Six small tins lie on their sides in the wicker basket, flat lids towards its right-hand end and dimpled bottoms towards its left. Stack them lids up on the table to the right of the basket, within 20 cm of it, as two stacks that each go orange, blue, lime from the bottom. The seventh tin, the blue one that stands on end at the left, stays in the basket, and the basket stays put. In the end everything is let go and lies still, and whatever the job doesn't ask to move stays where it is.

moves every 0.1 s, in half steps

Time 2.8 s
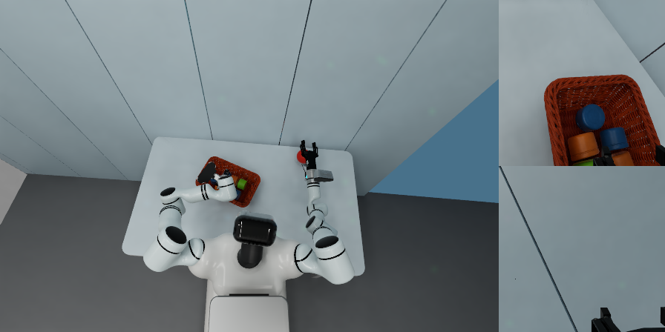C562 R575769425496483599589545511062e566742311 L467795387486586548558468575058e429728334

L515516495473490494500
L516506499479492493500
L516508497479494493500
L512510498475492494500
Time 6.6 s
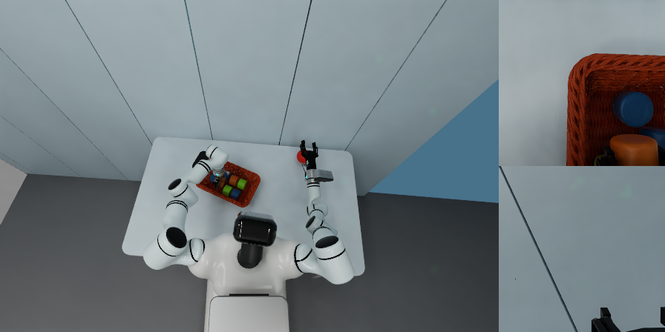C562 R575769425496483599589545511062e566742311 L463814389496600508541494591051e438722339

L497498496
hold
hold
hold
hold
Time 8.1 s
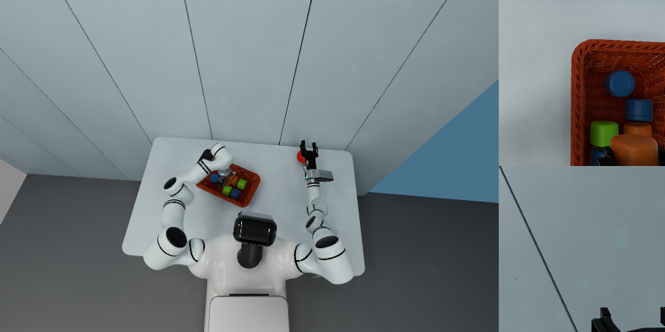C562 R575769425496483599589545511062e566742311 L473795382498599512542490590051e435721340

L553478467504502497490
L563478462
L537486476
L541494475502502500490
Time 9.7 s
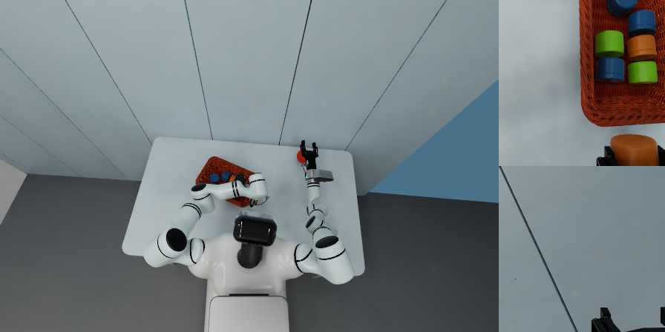C562 R575769425496483599589545511062e566742311 L509801359501598519543483588051e457725336

L531534479e514492502
L526530488503504495490
L525542492506502497490
L524554484504502497490
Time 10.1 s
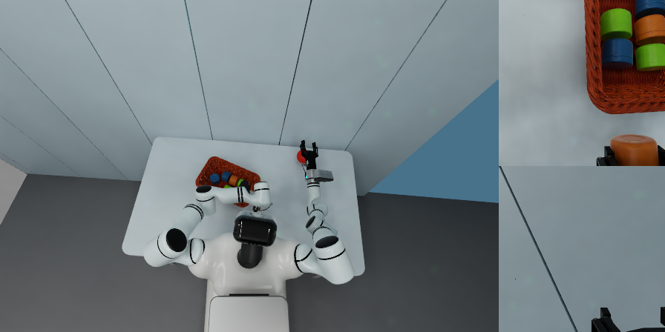C562 R575769425496483599589545511062e566742311 L513809356502598521545480587051e460726334

L522552486503502495490e508502497
L515546492503502495490e503494504
L512538500503502495490
L508534501505502495490
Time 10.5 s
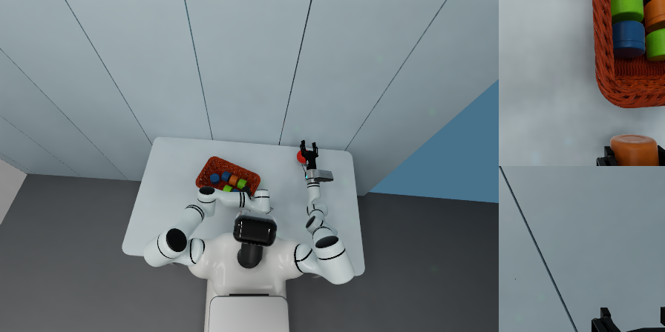C562 R575769425496483599589545511062e566742311 L515818356504597524545477586051e461726333

L507534495
L507530495504502497490e506496501
L508526497e507490505
L508518501503504495490
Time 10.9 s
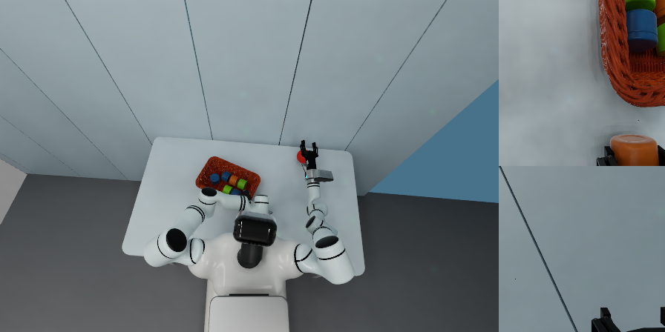C562 R575769425496483599589545511062e566742311 L516824355505596526546475585051e462727333

L506518501505502495490
L506518497503502495490
L508516497503502495490e505492503
L506514499e509486507
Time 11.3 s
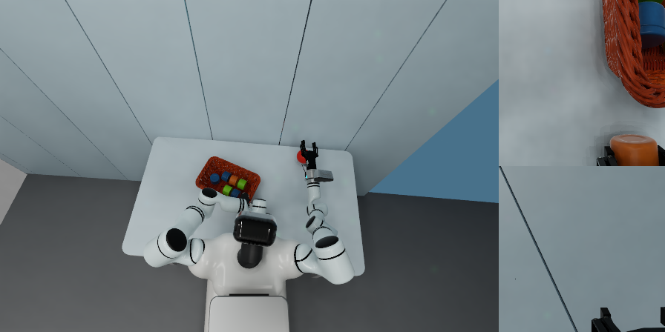C562 R575769425496483599589545511062e566742311 L516828354507596529546471584051e461727332

L507508503
L504506501
L504504497
R486512476485498496500 L506504497500500500514
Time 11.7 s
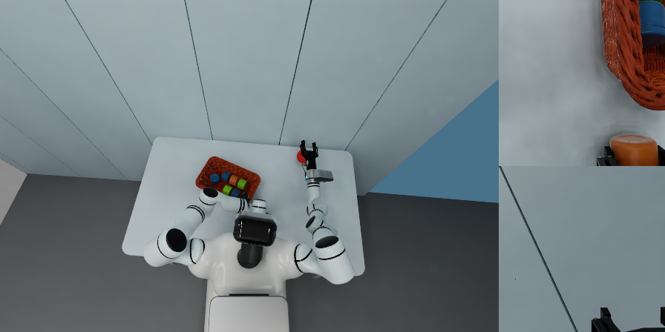C562 R574770425495485599589544511062e566743308 L516829355507595529546471584051e462726333

R472522452471498495500 L506502497500500500512e511486506
R475516447475504498500e482552351 L508500497500502498510e510482511
R459514434470502505500e497532357 L508496501
R466524426465500499500 L504496501
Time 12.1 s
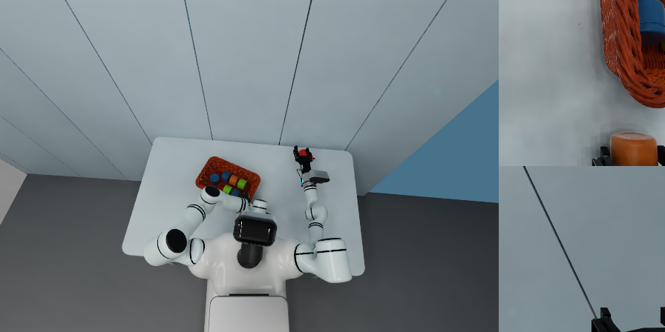C562 R565773416491503600590543507062e564751285 L516829355508595529546471584061e463724334

R510524448475506494500
R509522452478504491500 L497488496
R483526444472498492500 L495474493e501470520
R486516450476498490500 L493474495e502468522
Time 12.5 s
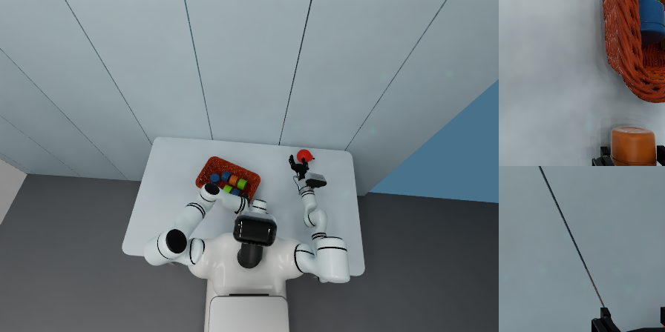C562 R561778406491522597592540500062e573749273 L516826353509595529546471584061e463722336

R500520449476498488500 L492458501
R485522442474496490500 L494442499
R486516450478496491500 L494446503
R488518451476494490500 L485448510
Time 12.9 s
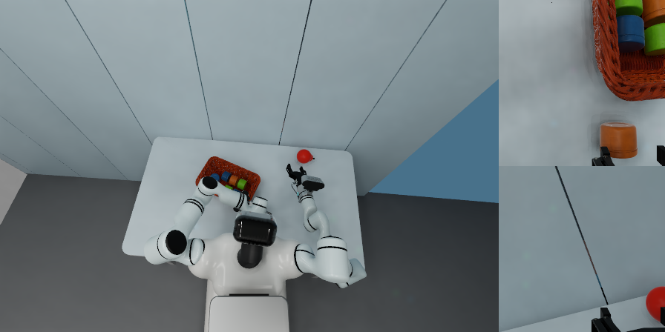C562 R557782395490539592594534496062e586744271 L516816353509595529546471584061e461716340

R477520445474492488500 L476442516502500500500
R477510455480492491500e534480511 L477450520
R477512455481492493500 L464460530502500500500
R473518448476488490500 L453464536
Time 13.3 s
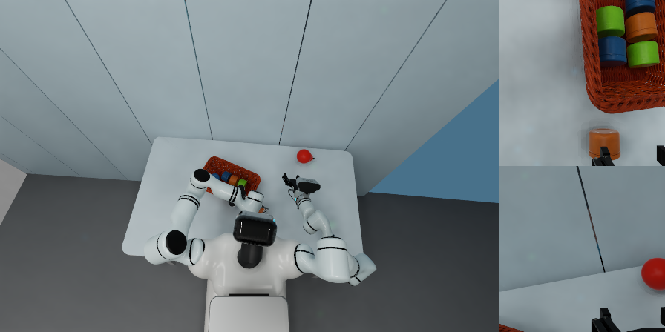C562 R552786385488554583596527497062e593740273 L511806357510595529547469583061e454710344

R472516452478488491500 L448468541502498500500
R474516453480488491500 L445476539504498497500
R471520448480484489500 L442482542
R472516454482486491500 L446488541
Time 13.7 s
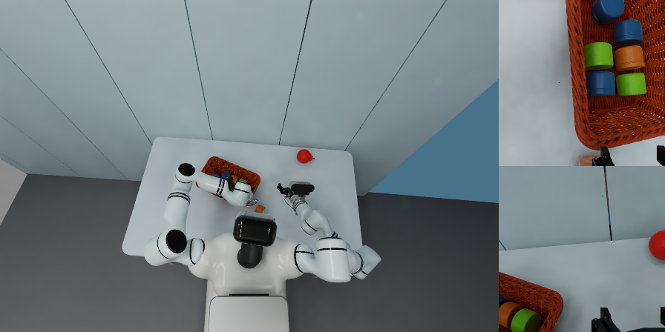C562 R546790374484567573598521502062e597737279 L500802365511594531547467582061e442706347

R474516453482482489500 L445492539502500498500
R467522447480476487500 L444494539
R480512467487482492500 L456498529
R483512470489480492500 L464498526501498496500
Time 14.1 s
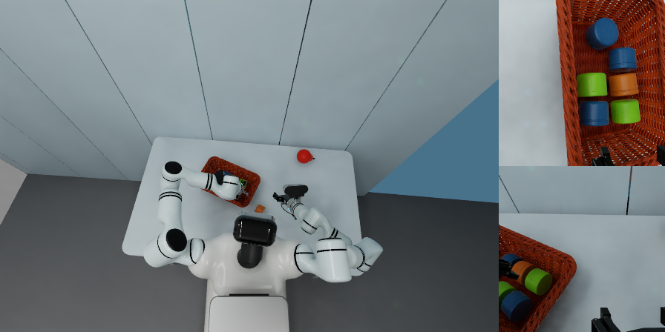C562 R540794365480576562598515514062e600734285 L492800372513594532547466581061e432703347

R480518461486472490500e517480528 L460500527
R473520456488464490500 L445502535502500498500
R478518461492464491500 L452502532
R482518466495462493500 L458504527501500496500
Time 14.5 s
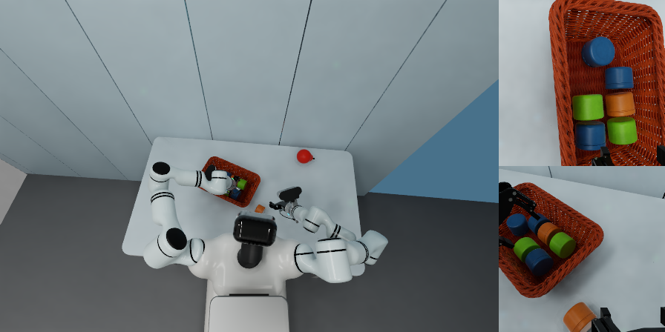C562 R535798356471582549592511537062e604729289 L483801379515593533547463580061e423701345

R487520472499462492500 L464502526
R490518477503462493500 L465504522501500496500
R491514479504464497500 L473502519
R499508492502480500500 L481504509
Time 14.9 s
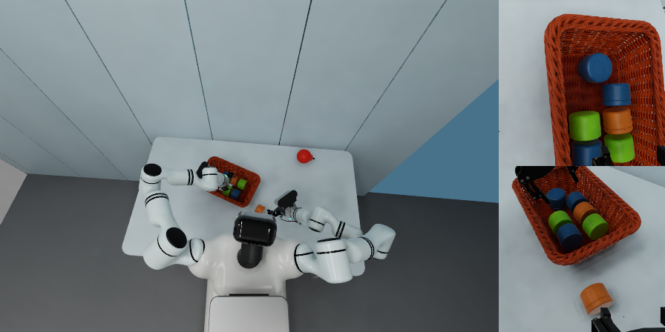C562 R532802351461582541580508559062e609722292 L477801384518592535547461579061e417700343

R501508494504480499500 L485502506500498498500
R494508489506472499500 L487502506501500496500
R499506492506478499500 L487502506
R502504498508480501500 L488502504
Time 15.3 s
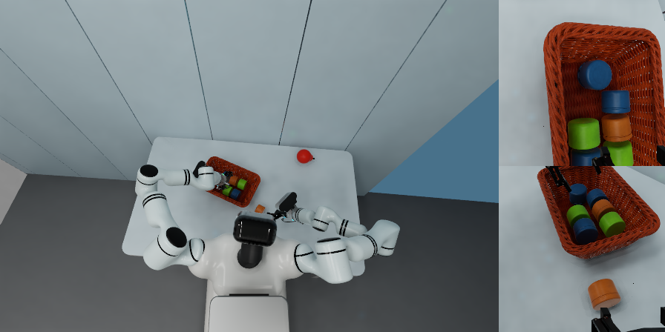C562 R530803349455581538569505572062e612717295 L475801385519592536546460579061e414700342

R499506494507476503500 L491502506500502498500
R502506498506478501500 L490502504
R500504502510476500500 L490502504502500498500
R495504497511474502500 L490502504
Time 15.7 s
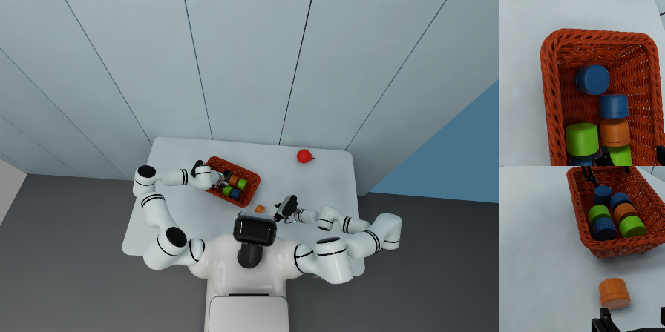C562 R529805347447578533555502584062e613711298 L473802387520591536547458578061e413699341

R500504500509478503500 L490502504499500496500
R501500506504490501500
R503498508
L501500496
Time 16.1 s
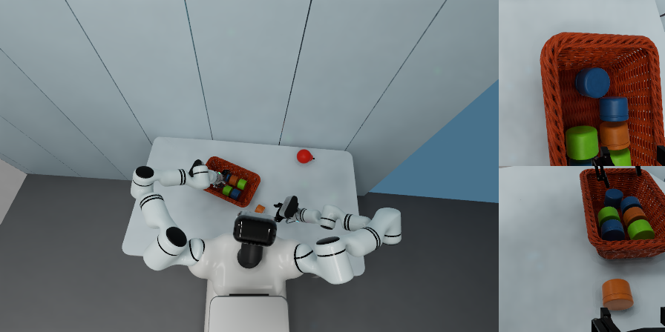C562 R529805347444577531549500587062e613708302 L472802388521591536546458578061e412699340

L501500496
hold
hold
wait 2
R482520515 L494522515500504500500
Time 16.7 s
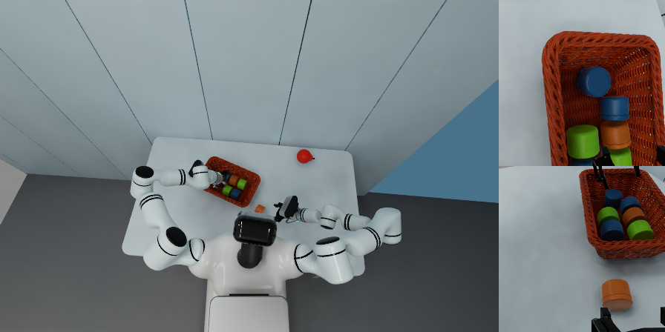C562 R529806348444577531549500587062e612709302 L472802388522591536547458578061e412700340

R466540530502504502500 L487546530500506500500
R453546534 L483556535500506500500
R447548525 L491560532
R445548525 L496560535500504498500
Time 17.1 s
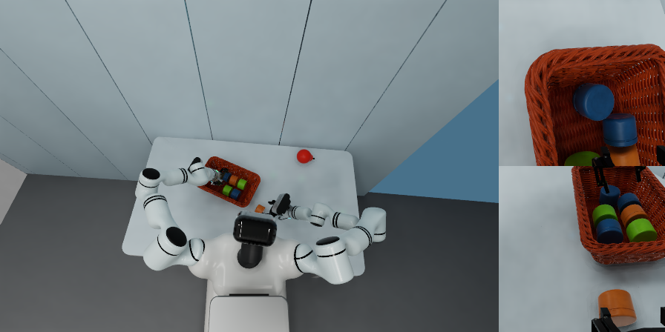C562 R522815354445576533551500586062e606719306 L468813396523591536551458575061e415705341

R458534515 L501544520
R469530511 L506538515
R475536510 L507542519
R479538507 L511540518
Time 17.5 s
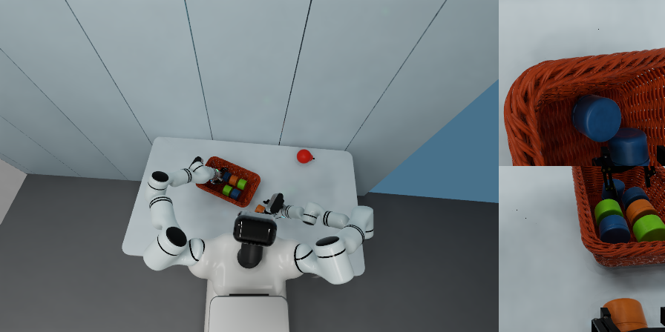C562 R517822357445576533551500586062e599725309 L468821401523591536552458574061e421711341

R482534503 L519536515
R488528500 L518528509
R491524497 L513524504
R493516497 L511516502
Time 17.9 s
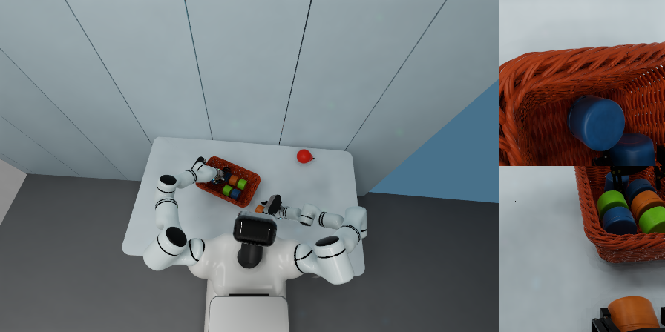C562 R515828357444576533551500586062e596728310 L470826403524590535552457574061e426717340

R495510497 L506512501
R498504498500500500460 L504506497498500500460
R498502498500500500460 L502504498498500500460
R500502498500500500460 L499502496498500500460
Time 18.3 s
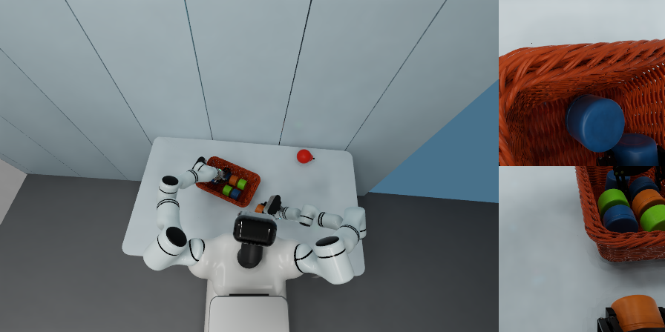C562 R515828357444576533551500586051e595728310 L471827404524590535551457574052e427718340

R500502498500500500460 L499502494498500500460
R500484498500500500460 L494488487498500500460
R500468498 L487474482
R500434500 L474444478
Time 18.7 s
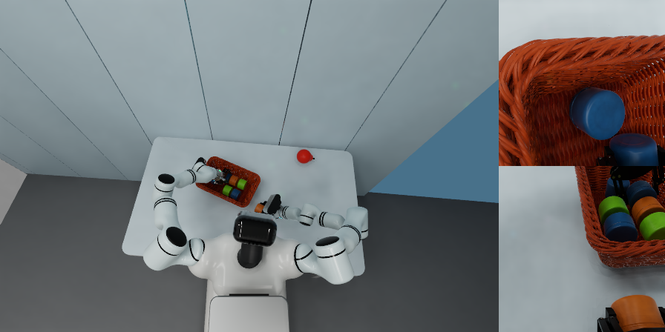C562 R514823357444576533551500586044e597727309 L471823400525591534550458576052e423714341

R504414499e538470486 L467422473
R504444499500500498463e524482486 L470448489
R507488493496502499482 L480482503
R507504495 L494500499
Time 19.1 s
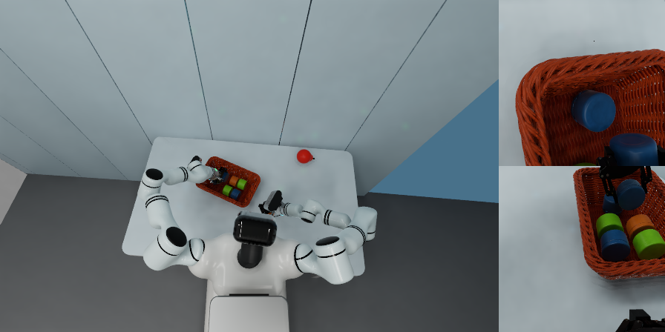C562 R515814357445577533551500586000e601724308 L467815398525590535551457575052e416706341

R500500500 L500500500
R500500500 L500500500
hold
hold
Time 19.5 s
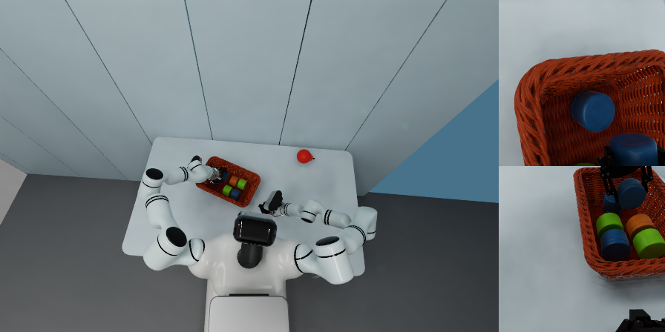C562 R515814357445577533551500586000e601723308 L467815398524591535551458575052e416705341

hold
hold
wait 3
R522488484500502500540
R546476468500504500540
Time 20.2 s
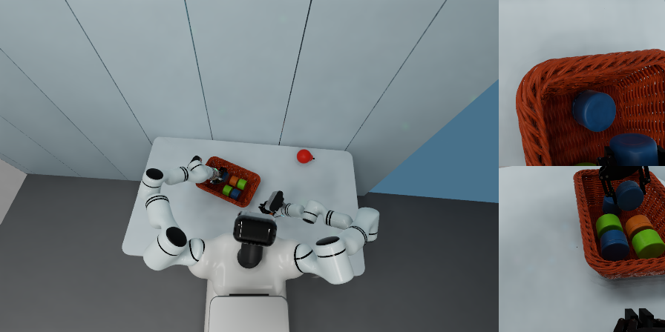C562 R517812355444576533551500586019e603722306 L467815398524591535551458575052e416706341

R540484473500504498540
R544486473500504498533
R547478466500504500521
R546484470500504498510
